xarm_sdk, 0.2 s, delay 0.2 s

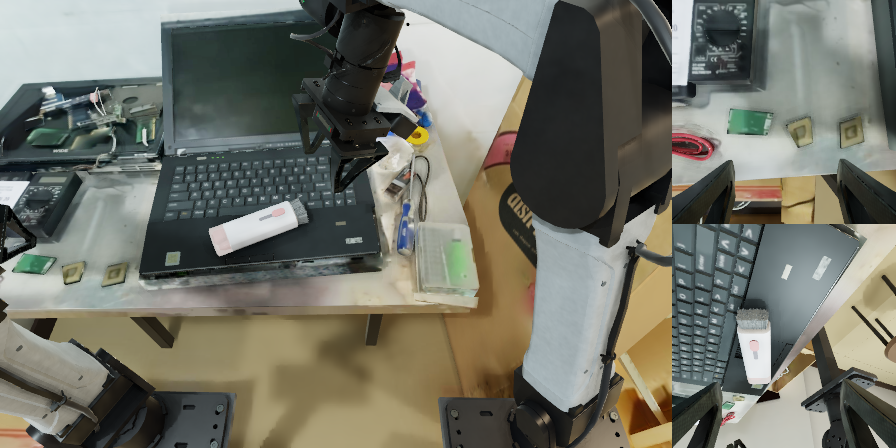R 284 19 174, -18 28 -94, -87 -49 2, 74. L 196 429 118, 44 -4 -90, -1 -100 4, 66. Camera -85 -3 570, 57 1 -82, 2 -100 0
right.set_servo_cartesian([283.8, 18.7, 173.5, 178.6, 19.4, -60.8])
right.set_gripper_position(642)
left.set_servo_cartesian([196.4, 429.2, 118.0, 177.2, -26.0, 0.8])
left.set_gripper_position(568)

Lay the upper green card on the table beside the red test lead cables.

right.set_servo_cartesian([283.8, 18.8, 173.7, 178.7, 19.3, -60.7])
right.set_gripper_position(640)
left.set_servo_cartesian([199.8, 436.7, 129.0, 179.3, -27.0, 0.5])
left.set_gripper_position(574)
